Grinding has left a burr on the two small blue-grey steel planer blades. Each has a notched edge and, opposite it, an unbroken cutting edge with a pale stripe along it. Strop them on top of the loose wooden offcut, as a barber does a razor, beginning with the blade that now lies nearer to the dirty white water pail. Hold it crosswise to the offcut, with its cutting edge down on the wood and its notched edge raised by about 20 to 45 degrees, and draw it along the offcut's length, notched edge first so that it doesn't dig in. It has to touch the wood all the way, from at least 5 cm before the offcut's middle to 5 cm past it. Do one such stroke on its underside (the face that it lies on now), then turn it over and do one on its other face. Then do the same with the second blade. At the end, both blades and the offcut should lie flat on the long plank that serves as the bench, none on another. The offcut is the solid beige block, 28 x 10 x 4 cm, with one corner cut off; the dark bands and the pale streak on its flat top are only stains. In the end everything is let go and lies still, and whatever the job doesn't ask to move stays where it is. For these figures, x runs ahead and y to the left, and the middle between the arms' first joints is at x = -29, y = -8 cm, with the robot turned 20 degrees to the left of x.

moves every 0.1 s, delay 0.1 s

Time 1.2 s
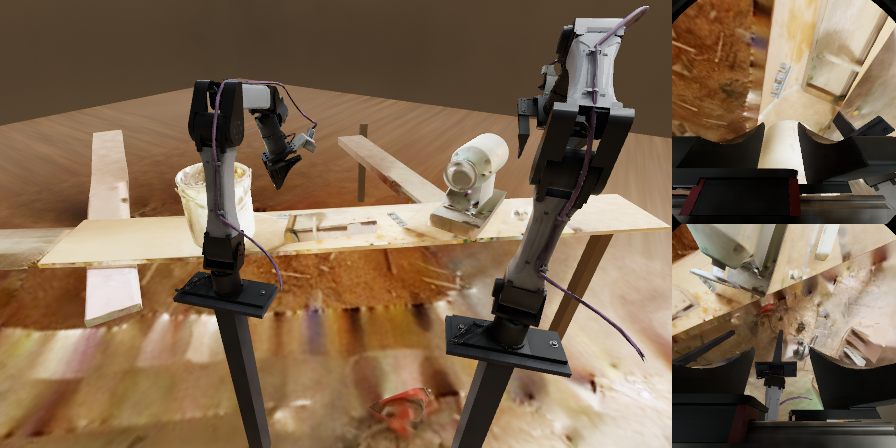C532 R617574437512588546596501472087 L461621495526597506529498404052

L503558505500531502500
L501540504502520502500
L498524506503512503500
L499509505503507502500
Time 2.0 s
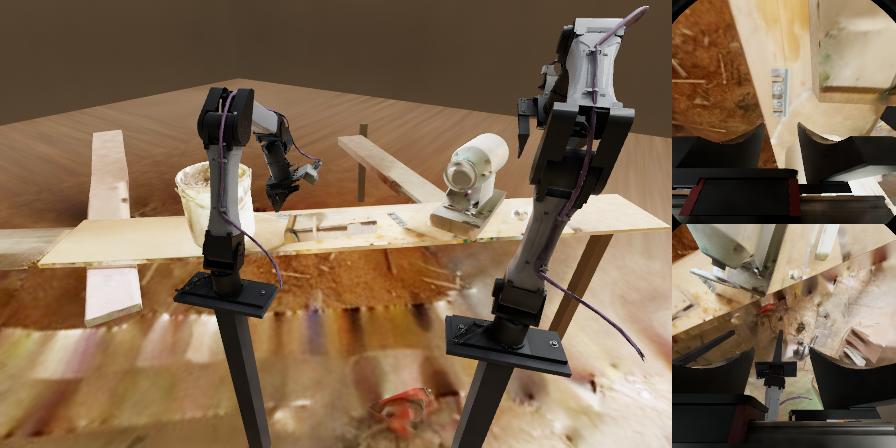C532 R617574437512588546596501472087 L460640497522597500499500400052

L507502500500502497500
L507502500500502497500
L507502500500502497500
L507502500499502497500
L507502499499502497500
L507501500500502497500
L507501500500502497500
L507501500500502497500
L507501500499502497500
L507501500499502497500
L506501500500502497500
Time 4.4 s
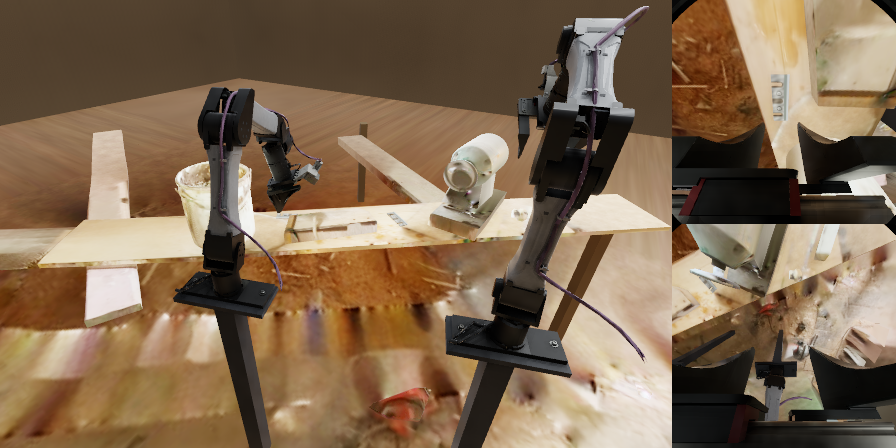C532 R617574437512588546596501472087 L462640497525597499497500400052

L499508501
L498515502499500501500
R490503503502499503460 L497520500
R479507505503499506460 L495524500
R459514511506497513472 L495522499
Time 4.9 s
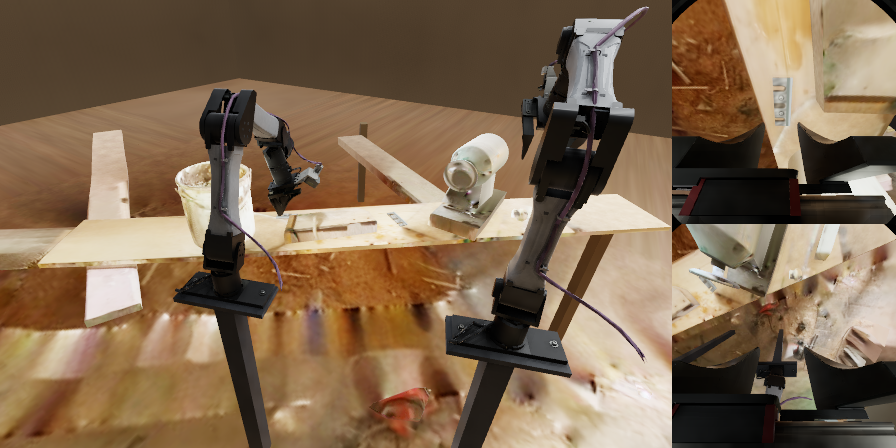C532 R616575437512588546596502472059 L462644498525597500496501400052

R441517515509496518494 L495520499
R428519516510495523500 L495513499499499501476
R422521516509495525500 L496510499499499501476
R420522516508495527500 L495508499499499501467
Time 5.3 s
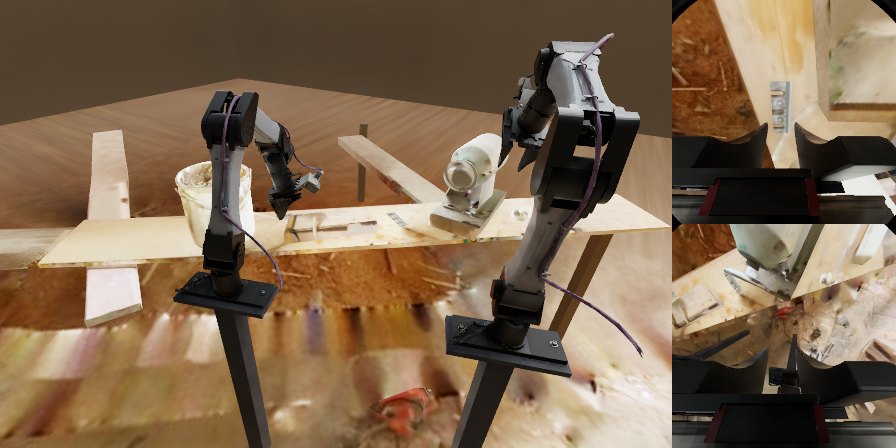C532 R600583443496584554596517480043 L462648497526597499496500400036

R420523515507496528500 L494507500500499502479
R421523515505496530500 L495508500499500502473
R422522514504495530500 L495508500499500502473
R423527516501494530500 L497489504502499501473
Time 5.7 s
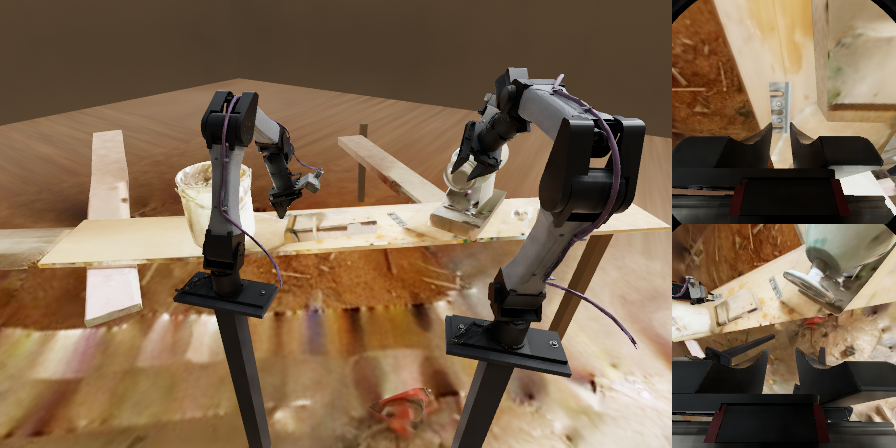C532 R577592453472573563590542491043 L462648497526597499496500400027

R424531516499493530500 L499469508505499501490
R425533516498492530500 L505451504506503499490
R427536515495492529500 L511433503510506498490
R428536514495491529500 L529435490515517494490
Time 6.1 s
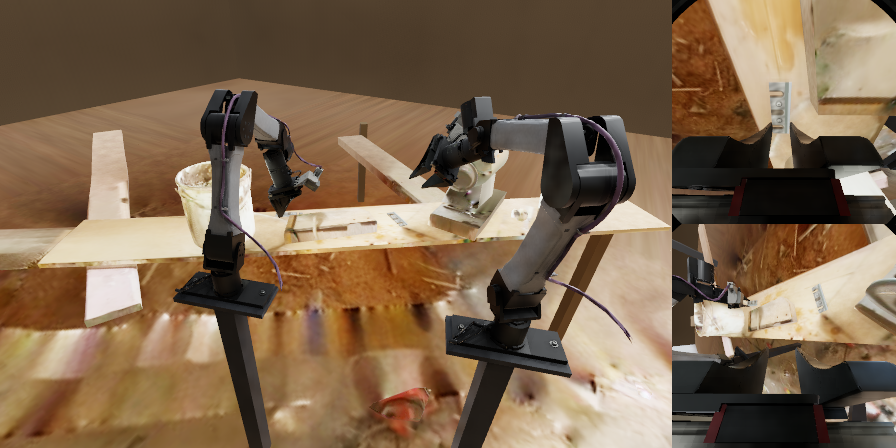C532 R554601463448555566576565505043 L462643495525597496495497400027

R430534514495490528500 L543446476518527490490
R431536513494489527500 L554460461517535489490
R432537513493489527500 L558470454517539488490
R434532512494490525500 L562477459518539488490
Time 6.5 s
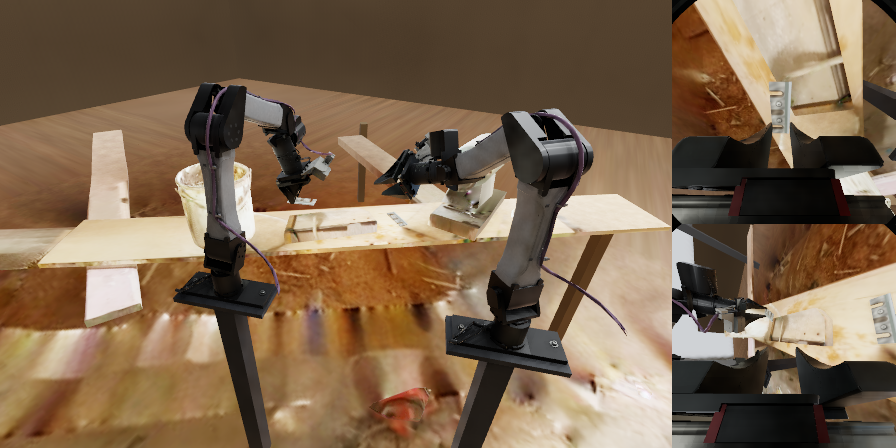C532 R531610474429531563553582519043 L477628486534594503467515407027

R437527511495492522500 L562482461518538489490
R454522498494495514500 L548487471514529492490
R470516488494497508500 L533491479511520494490
R485505490496499504500 L516492491507510496490
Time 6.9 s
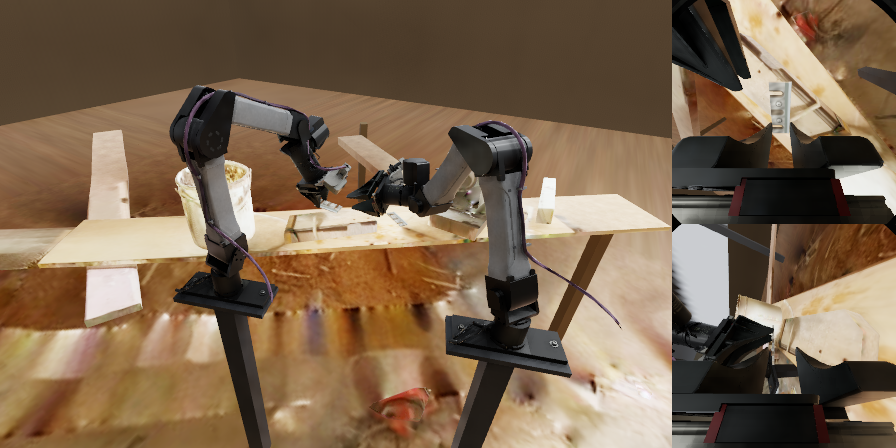C532 R514622477419518556534591521043 L496625474546589503437534430027

R493504494497500502500 L505491497505504498490
R496500500499501501500 L501496500502502499490
R494493505501501502500 L500501501500501500490
R494494504
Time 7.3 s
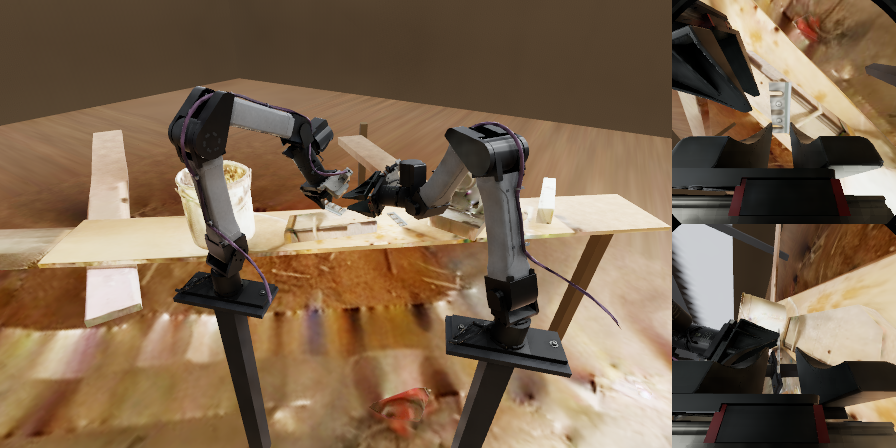C532 R511621476418516555532592521043 L498625472547588502433537435027

R494494504
R494494504
R494494503
R494494503
R494494504
R494494503
R494494503
R494494503
R494494503
R494494504
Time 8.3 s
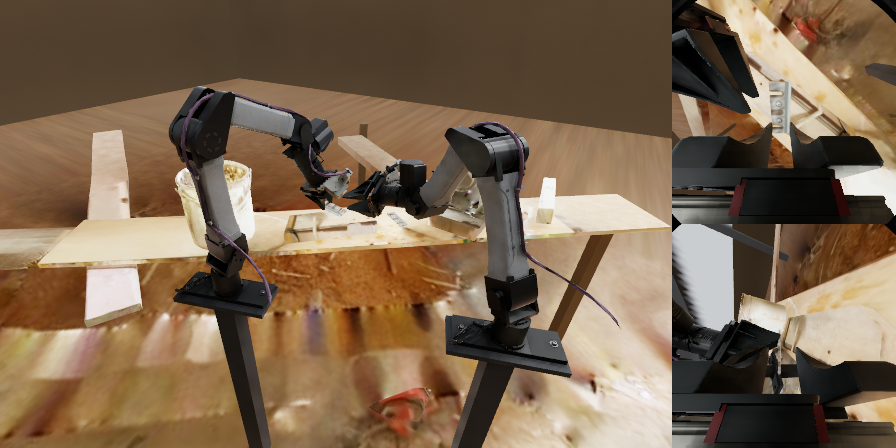C532 R511621476418516555532593520043 L499625472547588501433536435027

R495495503
R497497502
R498498501
R498498501
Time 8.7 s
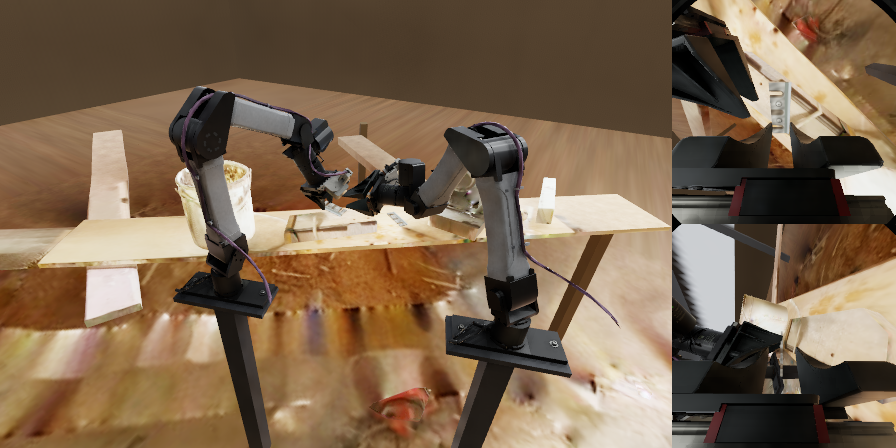C532 R511620476418515555531593521043 L499625472547588501433536435027

R498498501
R498498501
R498498501
R498498501
R498499501
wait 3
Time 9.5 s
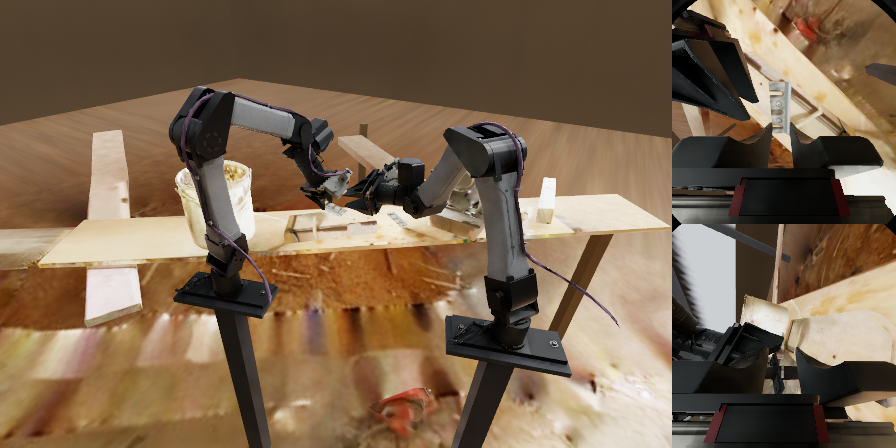C532 R510620477418514556531593521043 L499625472547588501433536435027

hold
R500507493
R499514485498499500500
R495519480497499499500
R493525477495499499500
R492523481495500499500
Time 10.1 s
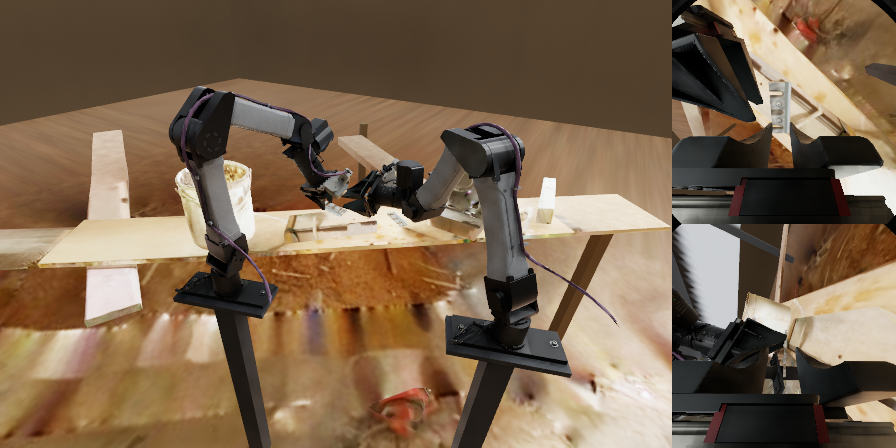C532 R508620474417511555529593525043 L499625472547588501433536435027

R493522484495501498500
R499518489495501498500
R503514492496502498500
R503506498498502499500
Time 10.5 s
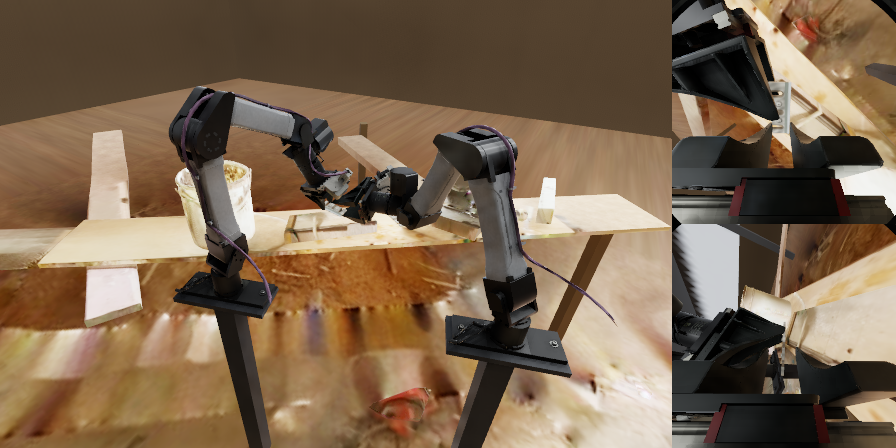C532 R504623471417512554528593524043 L499625472547588501433536435027

R501500501500501500500
hold
hold
R501500500500500500460
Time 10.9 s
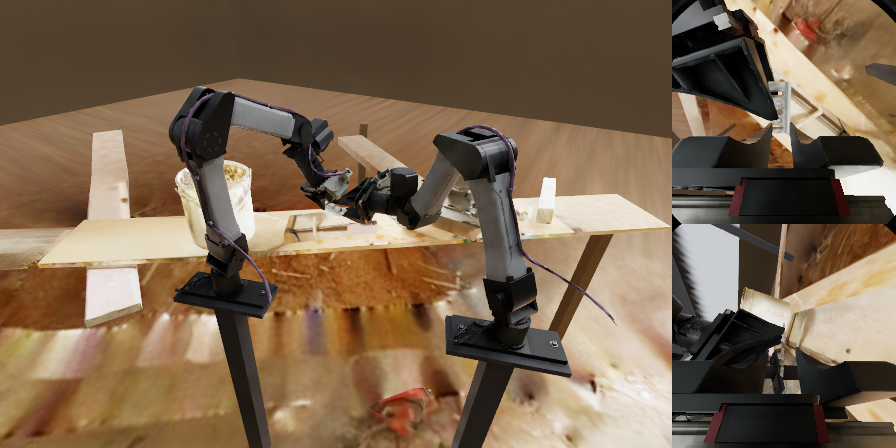C532 R504623471417512555529593523043 L499625472547588501433537435027

R501500500500500500460
R501500500500500500479
hold
hold
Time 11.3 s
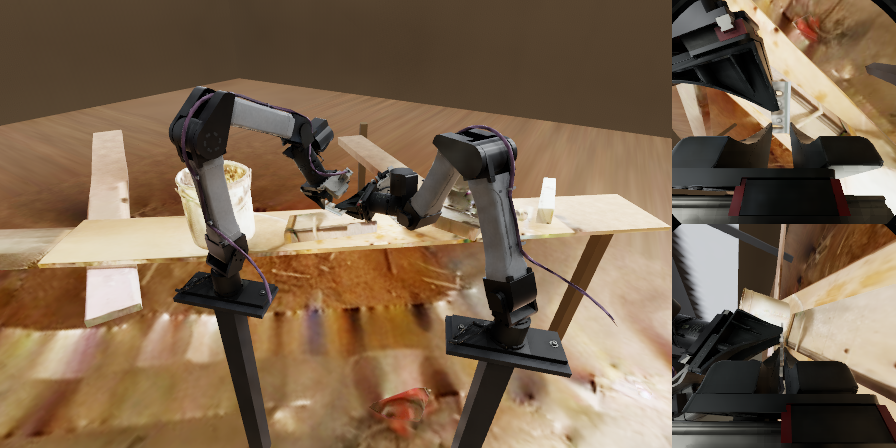C532 R504623471418512556529593523005 L499625472547588502433537436027

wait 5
L500500500500500500517
L500500500500500500517
L500500500500500500515
hold
L495483503502499499500
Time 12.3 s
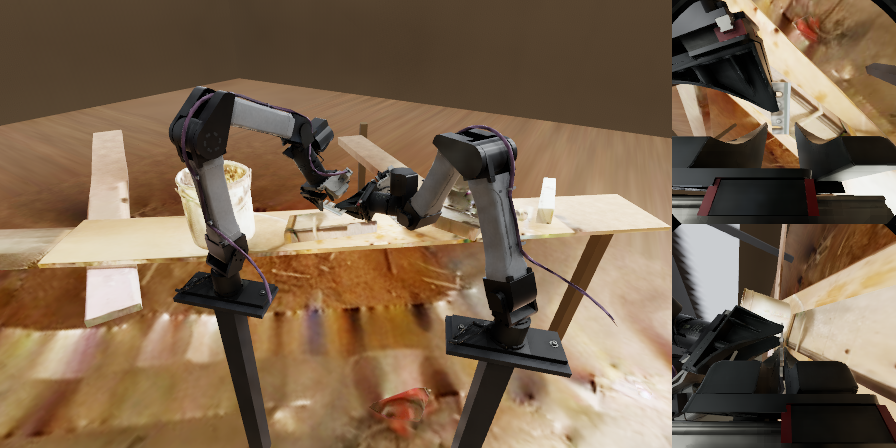C532 R504623471418512556529593523005 L499625472547588502433537436043

L490466505504498497500
L487453491503494493500
L486447475501491488500
L493445457499488482500
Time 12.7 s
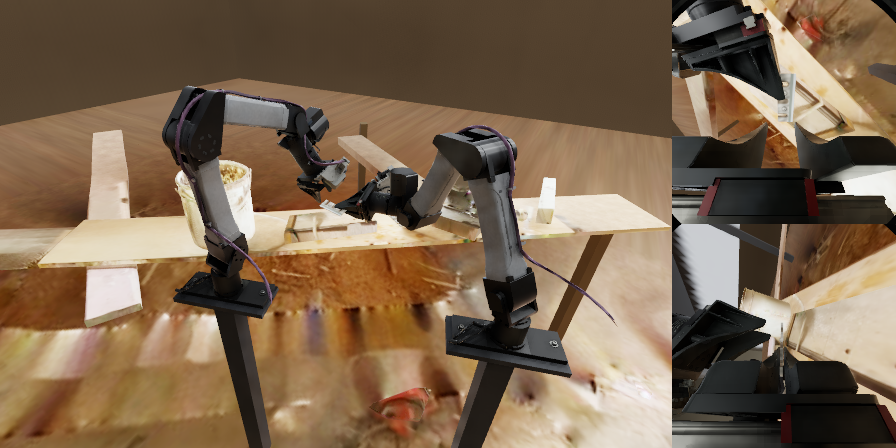C532 R504623471418512555529593523005 L497616471550586505436541435043

L500447447497485477500
R495492500503503498496 L500452440494482476500
R490484501507507495496 L498458441492479477500
R476481503510516490496 L497451444490477475500
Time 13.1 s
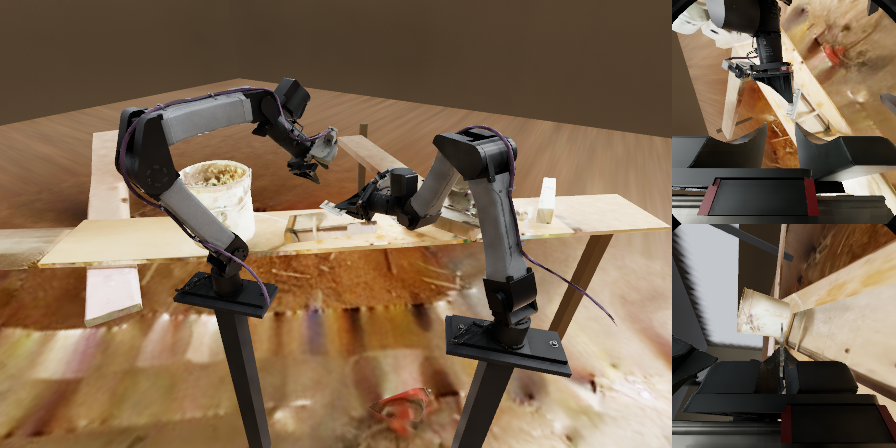C532 R504624471418513556530593522005 L497593455571569515457559432043

R464476507515524487496 L495445449490476474500
R457486513517532482496 L493447455488474474500
R459498521516538478496 L491447463488471474500
R471504525514539481496 L491459480489471479500
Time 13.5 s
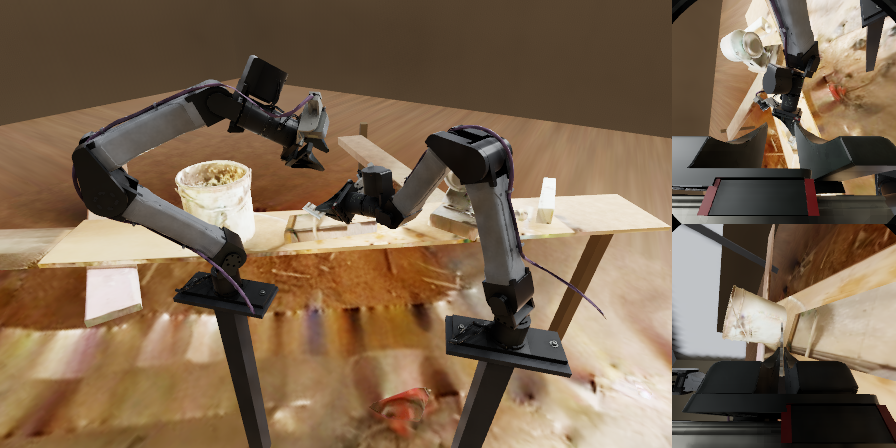C532 R488622468430520568547585524005 L499573431587547516480564426043

R483514526512538485496 L493470499491470484500
R503529521505531492496 L493484515494473491500
R515537514500523498496 L494491518497479494500
R516526510499515501496 L494506515500487501500
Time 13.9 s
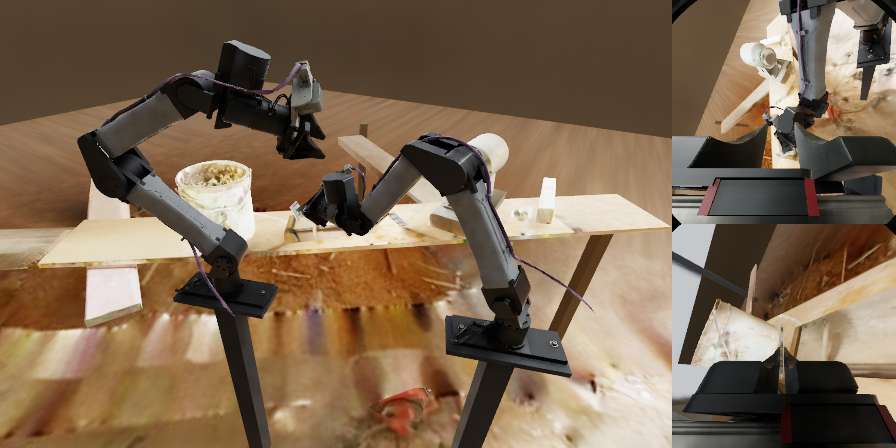C532 R479626471454519587563576517005 L499563425589536527501559419043

R512516506499510501496 L496516507502495505500
R505505505500507501496 L497516504502497505500
R500498506501505502496 L498516504502497505500
R499499504500504502496 L497514504502497505500
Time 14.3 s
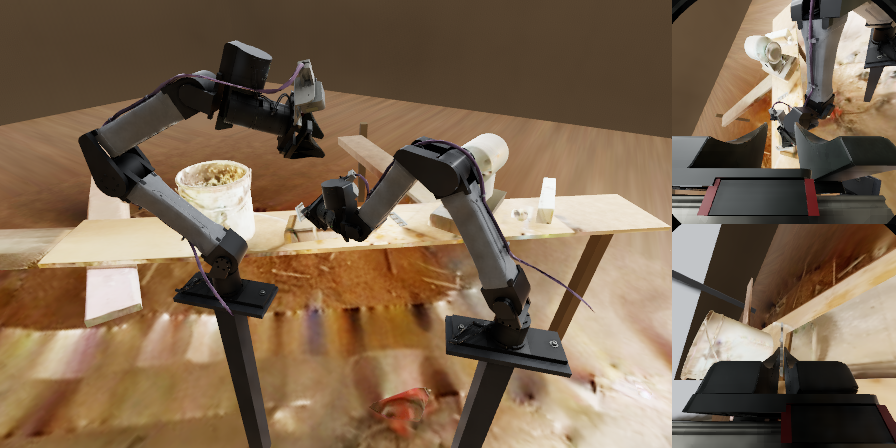C532 R481627474461517590562577512005 L498563426588536530504558419043

R498499504500503502496 L497514505502497505500
R498500503500503501496 L497513505502497505500
R498500503 L498513505502497504500
R498501503 L498513505502497504500
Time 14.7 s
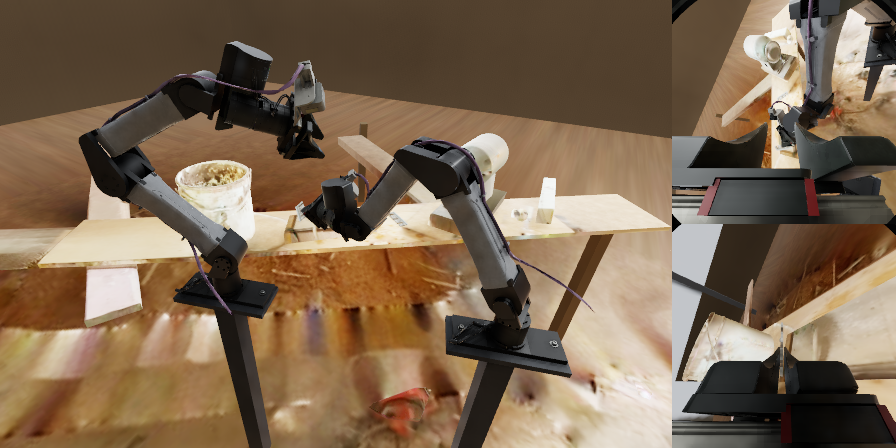C532 R481627474461517591561578512005 L498564426588536530504558419043

R499502503 L498513505502497504500
R499502503 L498513505502497504500
R499502502 L498513505502497504500
R499502502 L497508504502497503500
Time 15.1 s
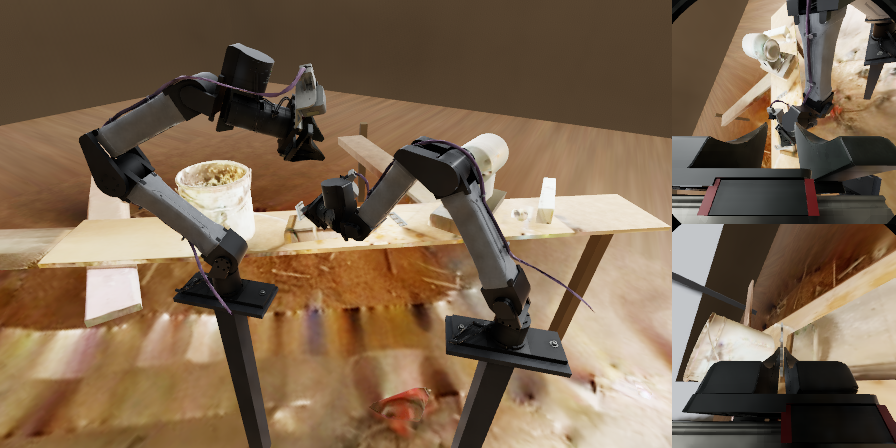C532 R481627474461517591561578512005 L498565426587538531503559419043

R499502502 L497504504502497502500
R499502502 L498502503
R499502503 L498502502
R499503502 L499502501
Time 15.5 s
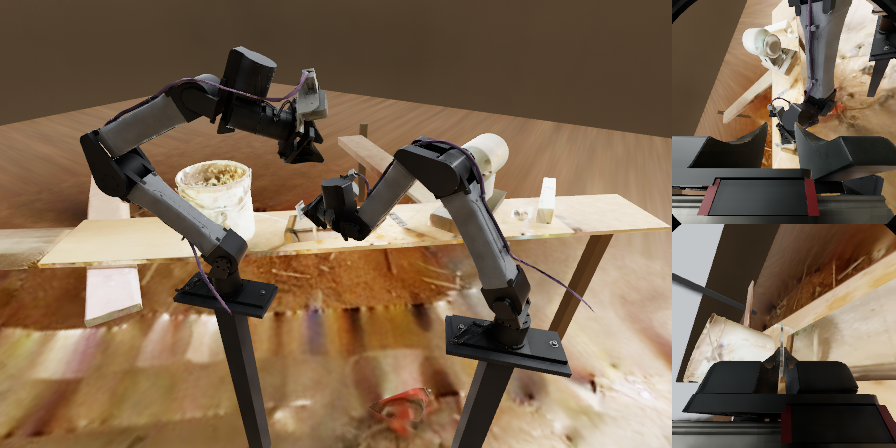C532 R481626474462516591561578512005 L498566427586538533504560420043

R499504500 L499502501
R499504499 L499502500
R498503499 L499502500
R498503499 L499502500
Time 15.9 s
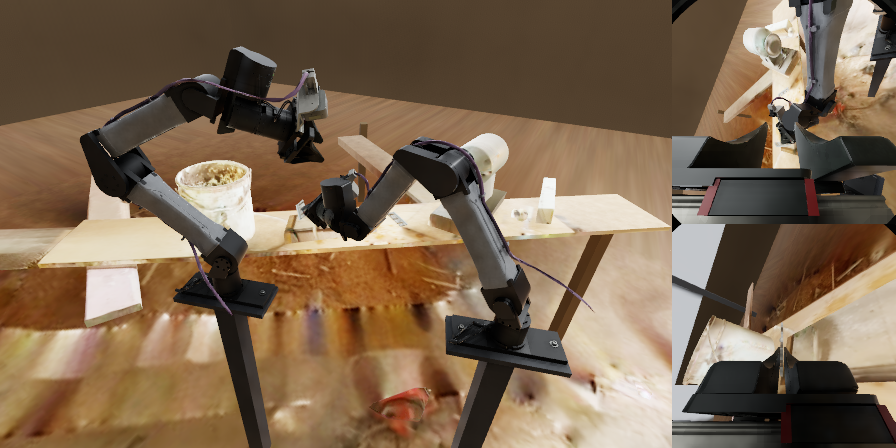C532 R481626475463516591561578511005 L498566427586538533504560420043

R498503499 L499502501
R498503499 L499502501
R498503499
R498503499
R499502500
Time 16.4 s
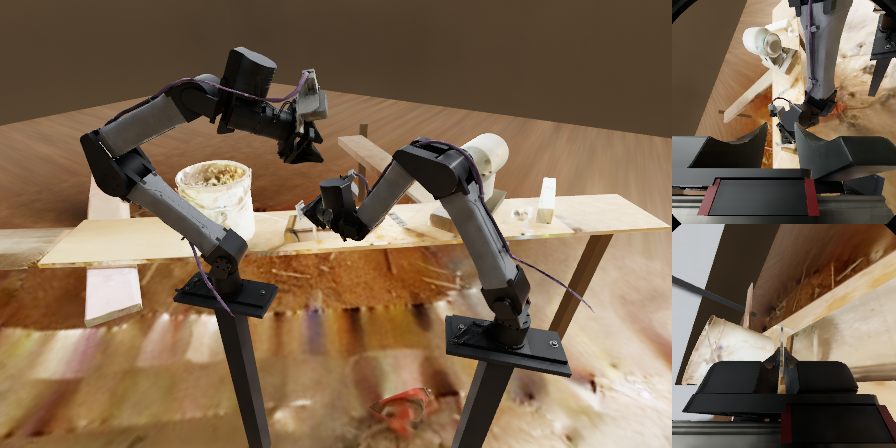C532 R481627475463516591561578511005 L498567427586538533504560420043

hold
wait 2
R504516496499498498496
R507531492498496496496
R510542492498495495496
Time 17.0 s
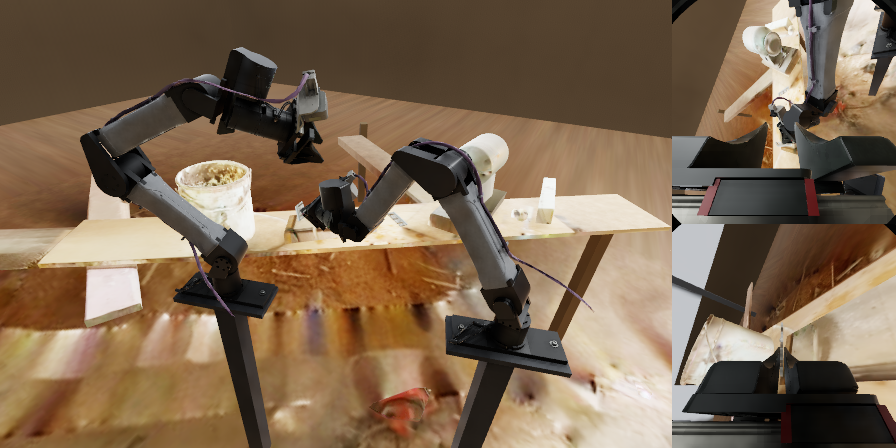C532 R481628475463516592561579511005 L497567427586539534504560420043

R513550492498495494496
R519535497499496494496
R525519500500497495496
R540515504499497493496
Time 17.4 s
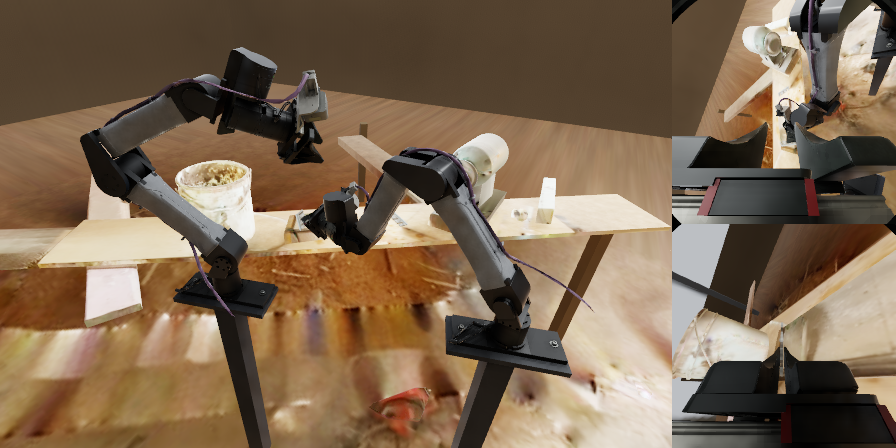C532 R481634473460513591558580514005 L497567427586539534504560420043

R553512508499498493496
R563512511499500492496
R564513511500500492496
R562513508499499492496
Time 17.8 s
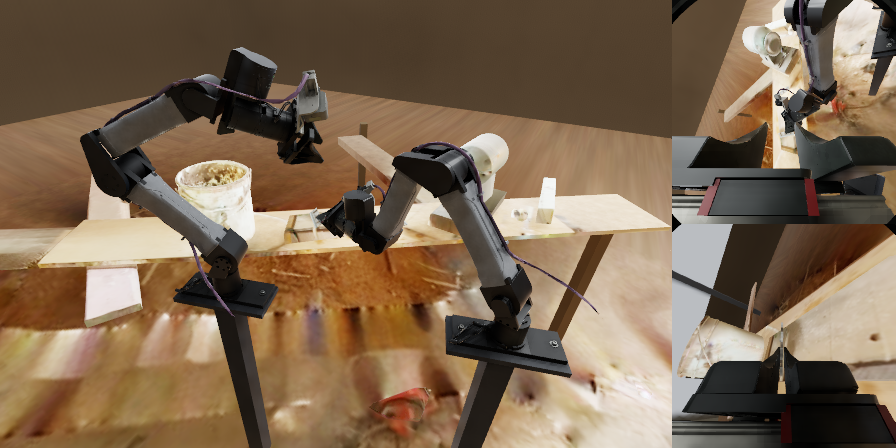C532 R494634477459512590557581515005 L497567427586539534504560420043

R560513506499498491496
R561514505499498491496
R560514505499498492496
R549506501499498489496
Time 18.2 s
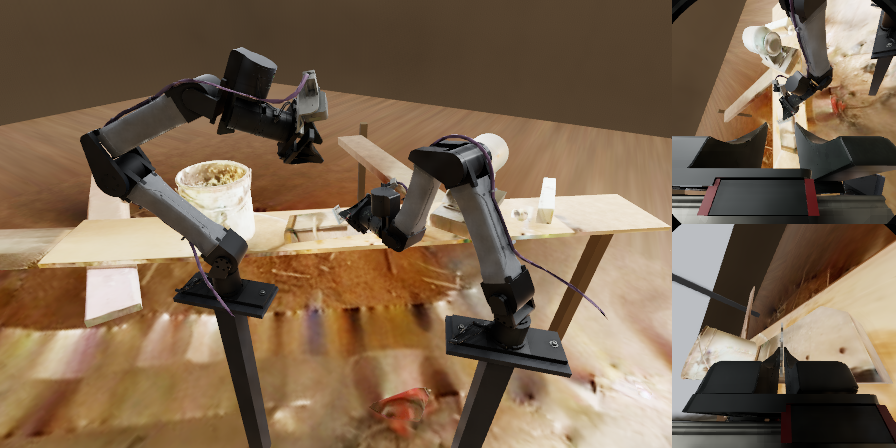C532 R511634481459512591558580516005 L497567427586539534504560420043

R538498498499498486496
R525478499503500481496
R516459501508500478496
R508459500514499471496
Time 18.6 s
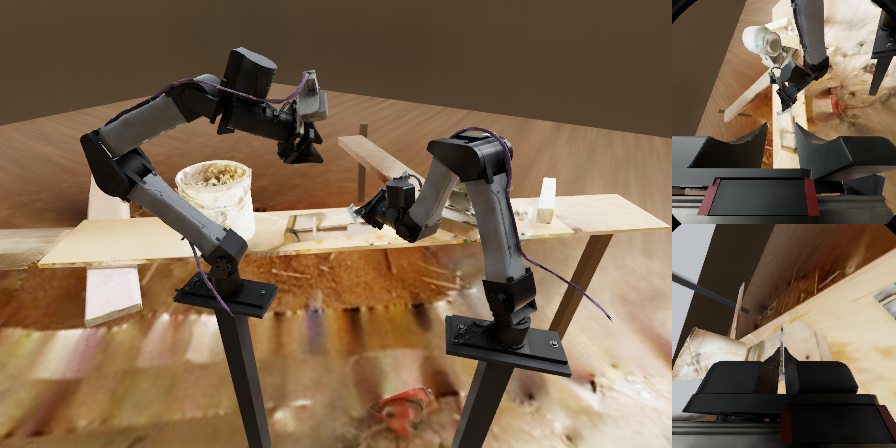C532 R520633482461521590567573513005 L497567427586539534504560420043

R502461502520497467496
R497471501522496460496
R496479498521495455496
R498483499521495452496
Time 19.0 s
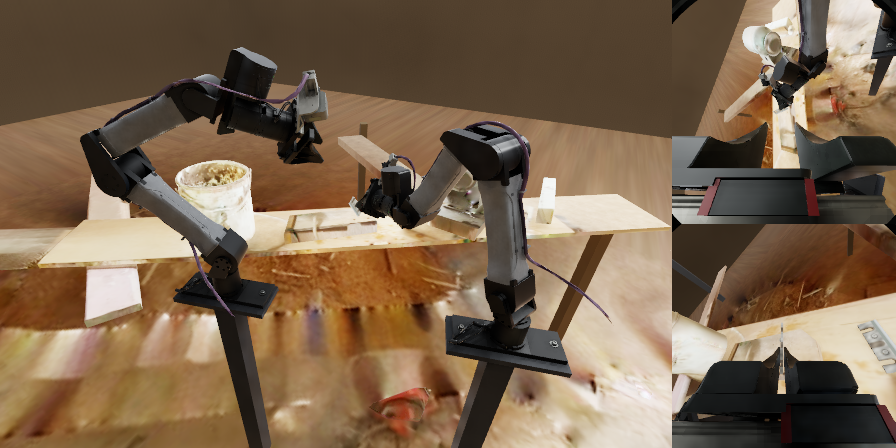C532 R520627481464523591587544523005 L497567427586539534504560420043

R500483501522495451496
R500485502522495451496
R501491501521495449496
R501493501520496449496
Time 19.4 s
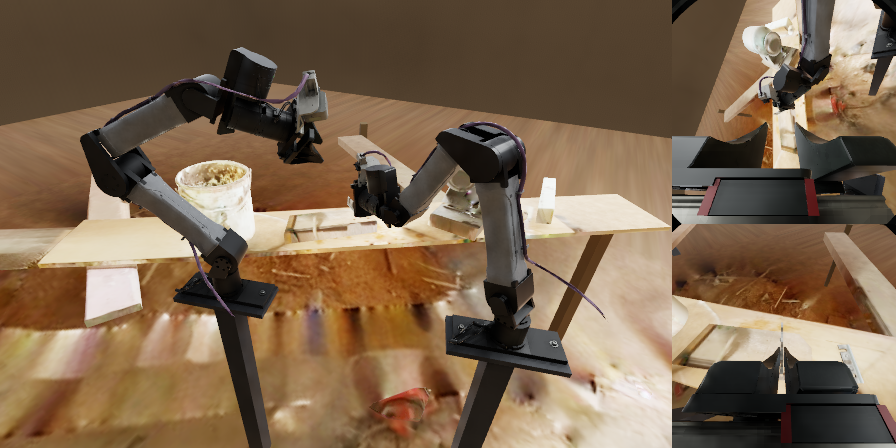C532 R516626480468522592594496534005 L497567427586539534504560420043

R502495501520497448496
R502499501520497449496
R501501501520497451496
R502508501516499460496
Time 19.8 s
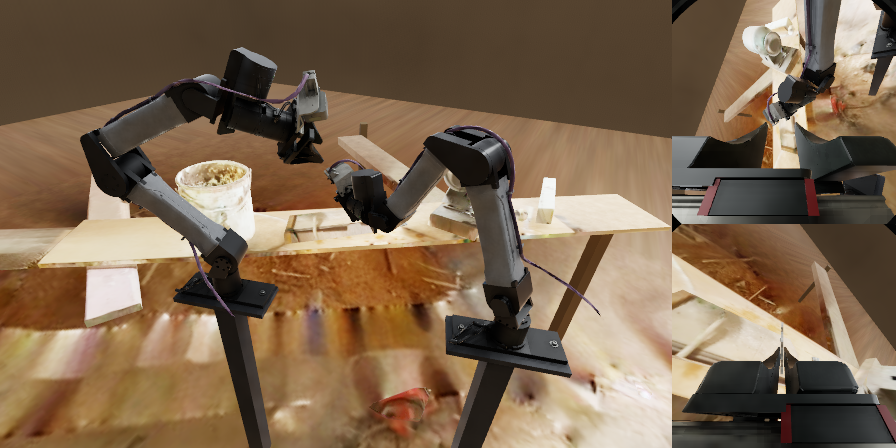C532 R514626479473519594578447533005 L497567427586539534504560420043

R503514500512500467496
R504509501507501479496
R504501502505501487496
R502493502503501496496
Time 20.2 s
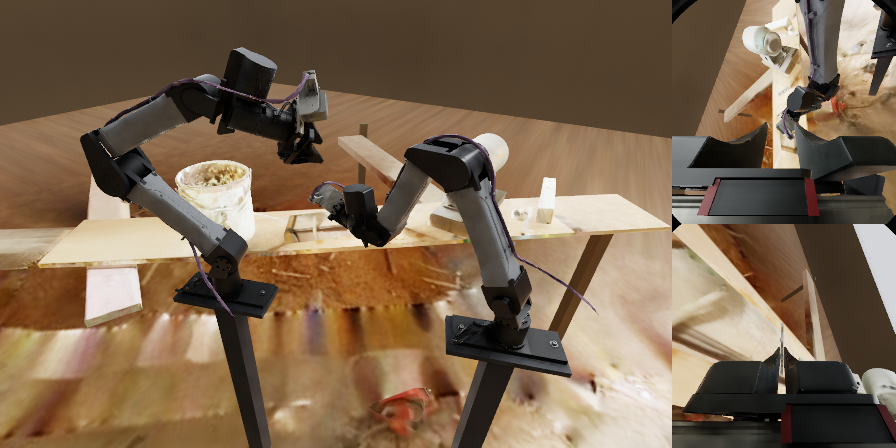C532 R513632479477518596558424528005 L497567427586539534504560420043

R500493501502501501496
R500495500
R500496500
R500496500
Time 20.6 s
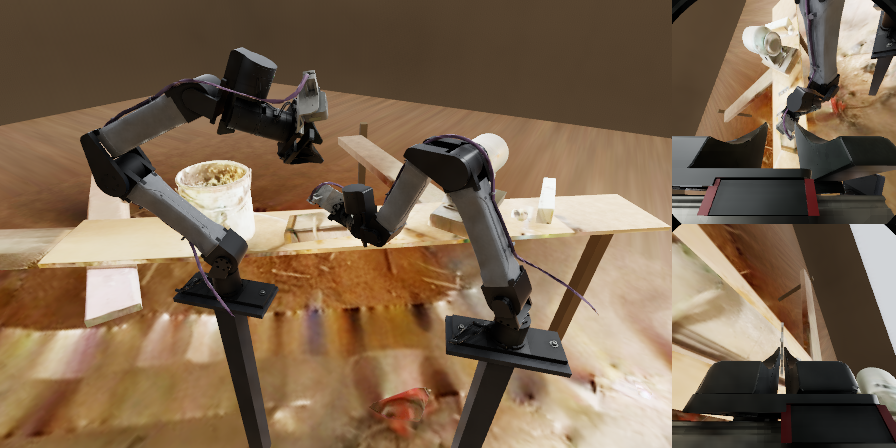C532 R514632479478517596557422527005 L497567427586539534504560420043

R500496500
R500496500
R500496500
R500496500
R500497500
R500498500
